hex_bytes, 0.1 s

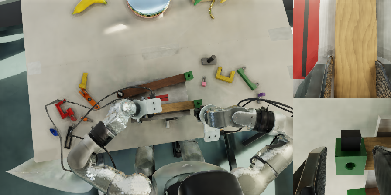R 200 723 66, -1 98 19, -99 1 -13, 36. L 24 752 71, 57 82 7, 14 -1 -99, 30. Camera 833, 0 99 16, 100 0 0

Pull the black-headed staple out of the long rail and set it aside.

80280182980A7E78048FC800800800800800800FFF
